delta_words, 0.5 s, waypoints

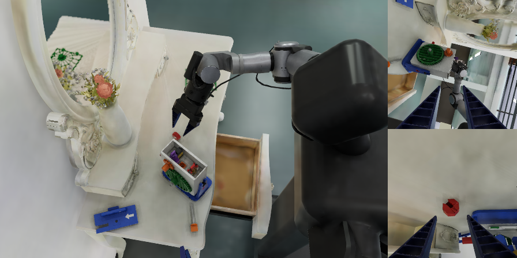R -56 1076 606, -35 87 -35, 75 3 -66, 54. L -26 898 131, -28 14 95, -26 -97 6, 40. Camera 1124, 0 87 49, 100 0 0

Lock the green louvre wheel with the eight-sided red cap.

R left 12 down 28 near 10 tipleft 1 L right 0 tipaway 0 open 1
